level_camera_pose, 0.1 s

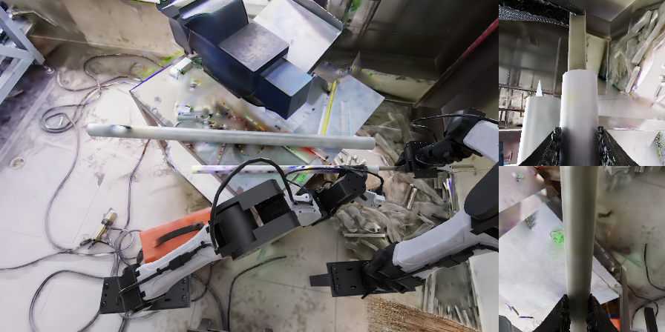R 468 675 319, -14 97 18, 4 18 -98, 13. L 357 684 310, 71 29 64, 0 91 -42, 25. Camera 699, 3 90 42, 100 -3 0
R617669330486597518504518402013 L589671327571529564500591458025

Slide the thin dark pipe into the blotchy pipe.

R613669329487598518502518402042 L589670328571528564500591459000
